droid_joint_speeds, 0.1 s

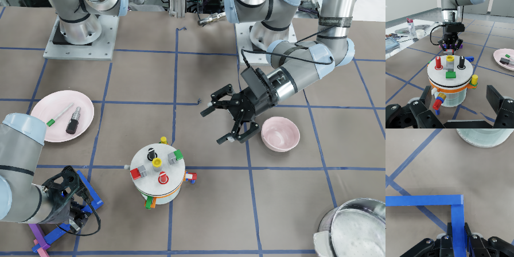R joints 86 -48 78 -111 -78 -138, 695 -235 31, -14 23 -96, 75 66 5, 19. L joints -80 -106 -132 -1 28 -304, 530 92 205, 39 -82 -41, -90 -44 2, 82. Camera 876 14 801, -50 5 -86, 1 100 5

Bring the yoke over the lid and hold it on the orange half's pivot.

[-0.01, -0.06, -0.04, 0.10, 0.00, -0.01, 1.00, 0.00, 0.00, 0.00, 0.00, 0.00, 0.00, 0.07]
